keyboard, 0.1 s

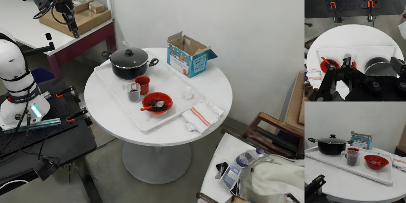R -352 453 922, 8 100 1, -50 3 87, 84. Camera 855, 0 69 73, 100 0 0

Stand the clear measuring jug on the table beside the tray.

> d9 f10 s1 e1 x39
